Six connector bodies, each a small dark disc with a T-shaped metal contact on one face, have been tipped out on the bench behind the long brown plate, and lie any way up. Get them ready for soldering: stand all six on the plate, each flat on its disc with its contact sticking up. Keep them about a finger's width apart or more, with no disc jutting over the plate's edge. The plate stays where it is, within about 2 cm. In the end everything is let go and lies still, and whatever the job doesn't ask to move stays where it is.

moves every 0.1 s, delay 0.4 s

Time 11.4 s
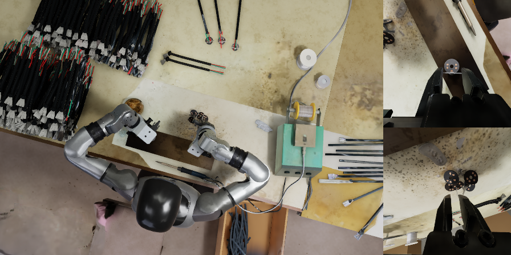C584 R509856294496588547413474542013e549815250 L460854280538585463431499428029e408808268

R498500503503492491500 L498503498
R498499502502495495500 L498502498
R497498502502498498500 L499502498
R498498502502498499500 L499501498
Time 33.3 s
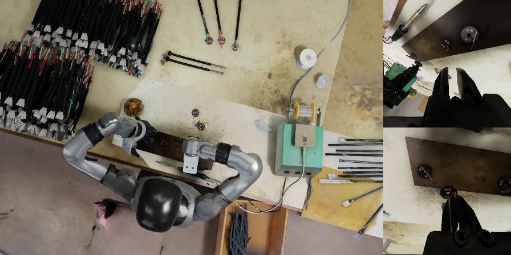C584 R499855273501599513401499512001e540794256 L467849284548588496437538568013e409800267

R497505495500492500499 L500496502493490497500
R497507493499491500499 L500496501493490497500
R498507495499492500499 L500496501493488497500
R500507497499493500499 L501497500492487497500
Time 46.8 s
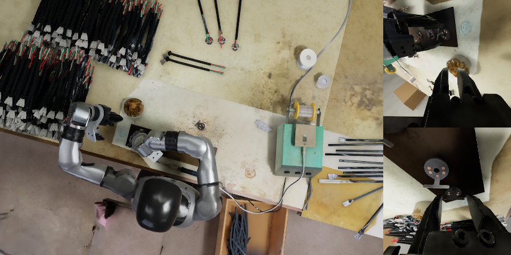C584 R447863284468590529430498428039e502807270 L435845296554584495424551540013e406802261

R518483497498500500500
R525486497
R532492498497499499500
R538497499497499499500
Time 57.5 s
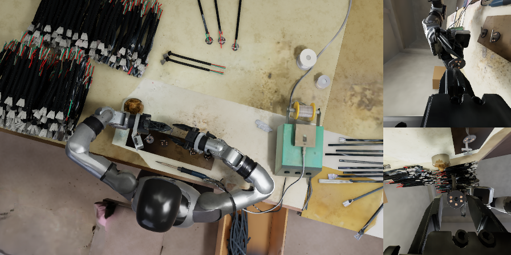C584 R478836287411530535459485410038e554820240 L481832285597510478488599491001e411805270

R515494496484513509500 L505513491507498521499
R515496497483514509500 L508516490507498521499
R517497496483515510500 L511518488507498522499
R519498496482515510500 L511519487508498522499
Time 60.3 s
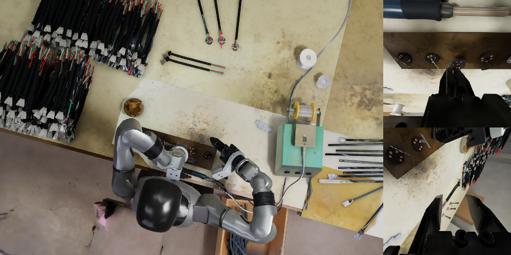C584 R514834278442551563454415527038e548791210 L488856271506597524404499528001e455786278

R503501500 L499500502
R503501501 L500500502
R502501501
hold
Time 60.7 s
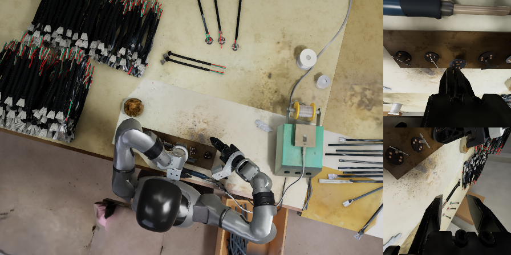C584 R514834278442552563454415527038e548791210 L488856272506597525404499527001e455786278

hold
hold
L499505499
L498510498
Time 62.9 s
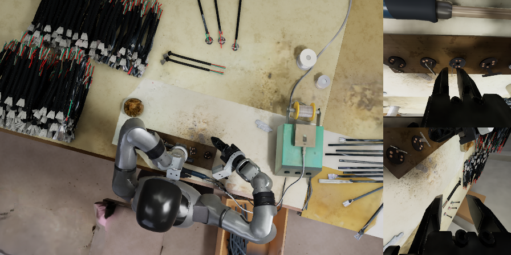C584 R515835278443552563455415528038e548791210 L488860272506596526403499526013e456787279

L497471502499501501524
L498479501499501501517
L499489500499501501509
L500494500
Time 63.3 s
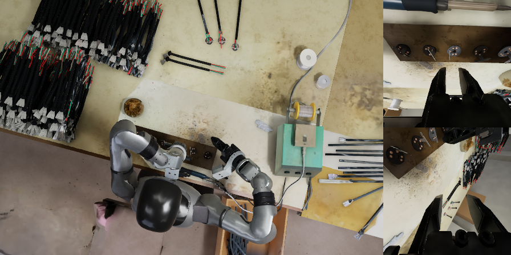C584 R515835278443552563455415528038e548791210 L487850273506596526403499525024e450783276

L501498499
L501498500
L502498500
L502498500
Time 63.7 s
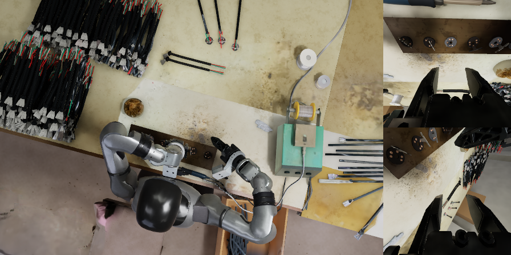C584 R515835278443552563455415528038e548791210 L486844274505597526403498526044e444781275

L501498500
hold
hold
hold
hold
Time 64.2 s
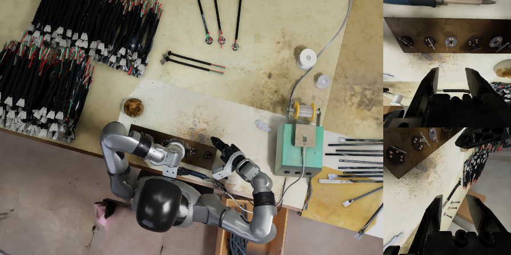C584 R515835278443552563455415528038e548791210 L486843274505597526404498526044e443781275

hold
hold
hold
hold
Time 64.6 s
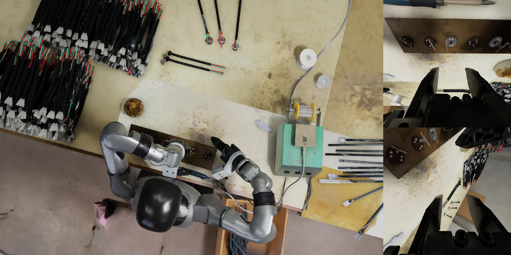C584 R515835278443552563455415528038e548791210 L486843274505597525404498526044e443781275

hold
hold
hold
hold
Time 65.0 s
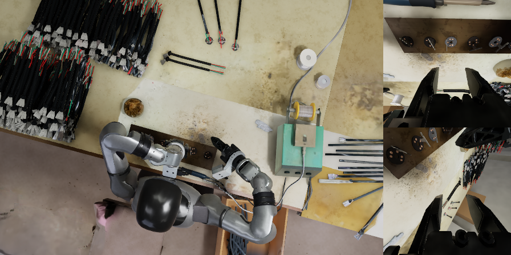C584 R515835278443552563455415528038e548791210 L486843274505597526404498526044e443781275

hold
hold
hold
hold
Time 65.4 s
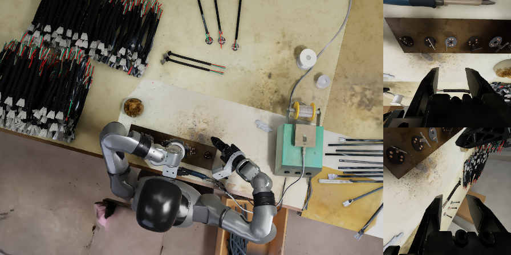C584 R515835278443552563455415528038e548791210 L486843274505597526404498526044e443781275

done
